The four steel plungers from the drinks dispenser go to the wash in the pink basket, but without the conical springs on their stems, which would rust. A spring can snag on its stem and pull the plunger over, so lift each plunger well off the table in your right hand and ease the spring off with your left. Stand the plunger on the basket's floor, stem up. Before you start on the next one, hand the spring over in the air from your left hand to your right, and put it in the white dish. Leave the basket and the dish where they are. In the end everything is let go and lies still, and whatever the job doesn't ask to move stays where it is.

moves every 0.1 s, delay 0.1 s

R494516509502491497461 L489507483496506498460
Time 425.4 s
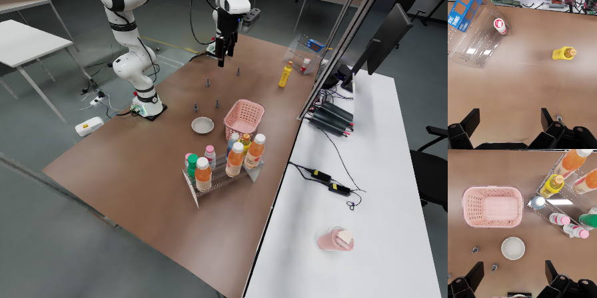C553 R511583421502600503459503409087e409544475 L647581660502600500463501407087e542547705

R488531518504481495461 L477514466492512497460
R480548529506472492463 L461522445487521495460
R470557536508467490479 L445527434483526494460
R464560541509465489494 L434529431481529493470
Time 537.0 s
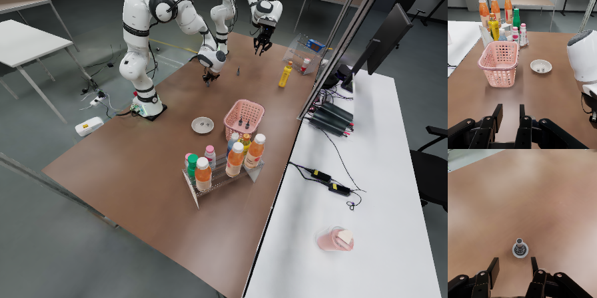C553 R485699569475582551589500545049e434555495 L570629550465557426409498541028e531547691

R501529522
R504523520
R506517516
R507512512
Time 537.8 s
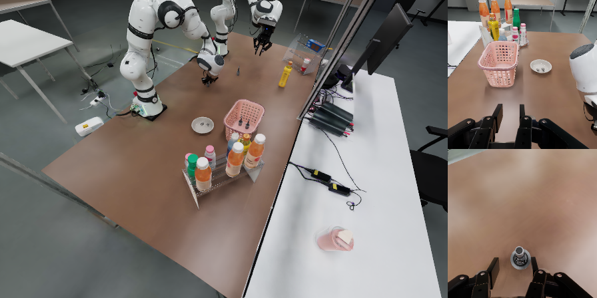C553 R483705573474582551589500545049e440559497 L570628550465557425409498541028e531547691

R505509508
R504508506
R502505503
R502502500
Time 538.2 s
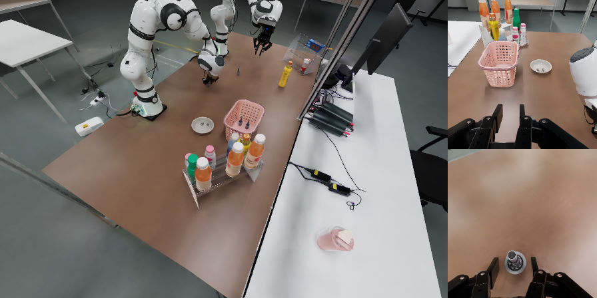C553 R484707576474582552589500545049e442561497 L570628550465557425409498541028e531547691

R501499498
R500497497
R499497498
R498497498
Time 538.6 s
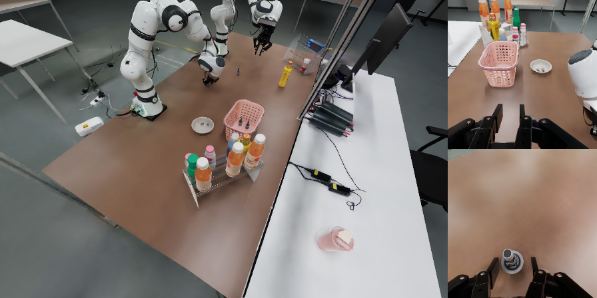C553 R485707576475582552590500545049e443562497 L570628550465557425409498541028e531547691

R498497498
R498497498
R498497498
R498497498
R498497498
R497498498
R497499498
R496500498
R497500498
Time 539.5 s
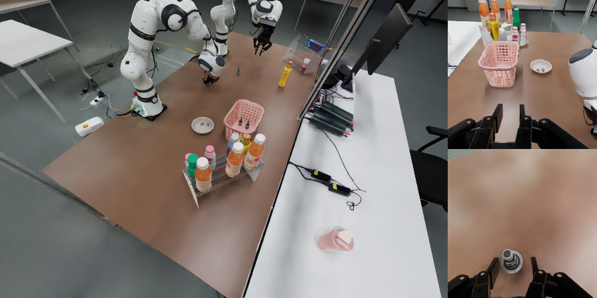C553 R485707576475582552589499545049e442562497 L570628550465557425409498541028e531547691

R498500499
hold
hold
hold
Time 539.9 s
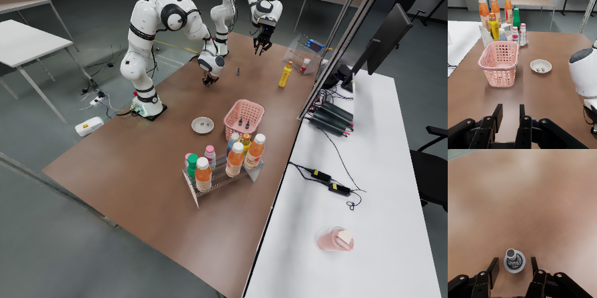C553 R484707575474582552589500545049e442561497 L570628550465557426409498541028e531547691

hold
R500500501500501500460
R500500500500501500460
R500500500500500500460
R500500500500500500468
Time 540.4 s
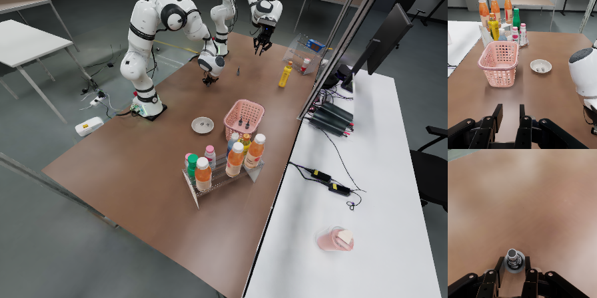C553 R484707575474582552590500544032e442561497 L570628550465557426409498541028e531547691

R501500500500500500468
R501500500500500500468
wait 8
R501483500500504500490
R501466500500507500490
R509441496500514500490
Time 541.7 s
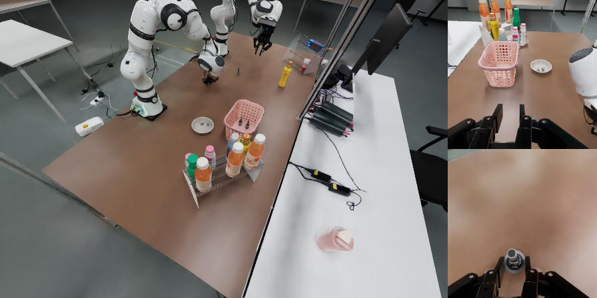C553 R485706575475582552590500543032e441560497 L570628550466557426409498541028e531547691

R514421492500519500490
R532421480499522500490
R547428470499523500490
R560445463500523500490
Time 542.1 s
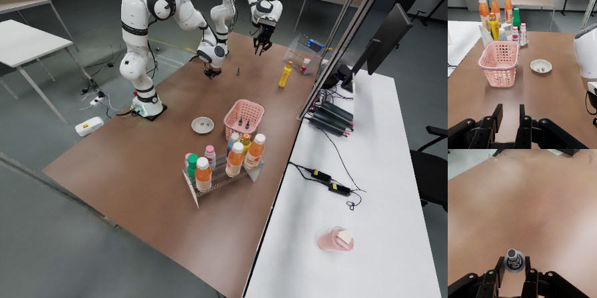C553 R493687574485582555596499527032e429552496 L570628550466557426409498541028e531547691

R569460460500522501490
R576470461501521502490
R582473464501520503490
R585473467502519503490
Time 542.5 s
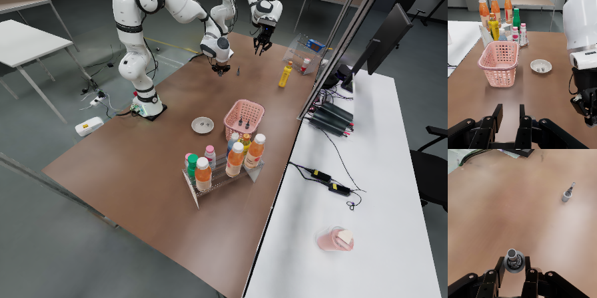C553 R515671559501583556600498501032e422548492 L570628550466557426409498541028e531547691

R587474469502519502490
R584477471502518502490
R581480472502517502490
R574483475502516502490
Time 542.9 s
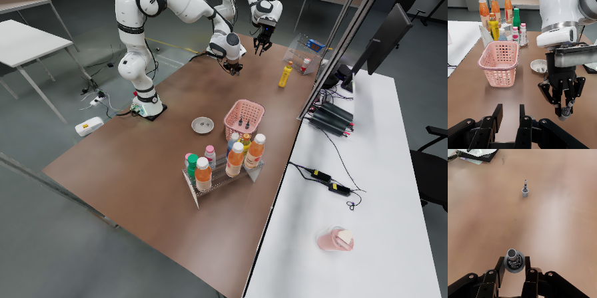C553 R538661548513582556598498481032e427550490 L570628550466557426409498541028e531547691

R570486478501514502490
R561489481501512502490
R555491484501511502490
R547494487501509502490 L498511493
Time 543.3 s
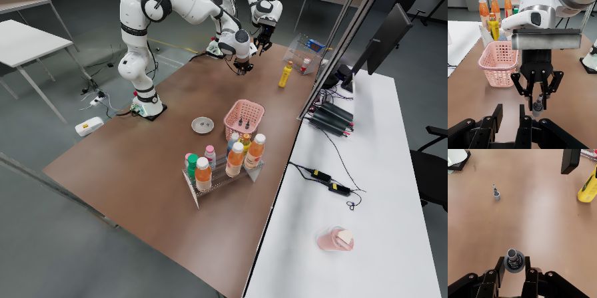C553 R554655541520582554594498467032e432553488 L570628550466557426409498541028e531547691

R540496490500507502490 L495522486
R532499494500505502490 L493530481
R526502497500503501490 L492535478
R519504500 L494529478
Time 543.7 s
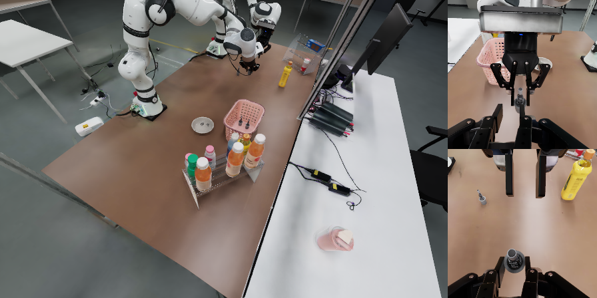C553 R562652538523582553592499460032e436555487 L569635549466559427409498541028e532549689

R514506501 L496521478497500501500
R511507501 L499510481496499501500
R510507501 L501502484496499501500
R510507501 L501498486496499500500
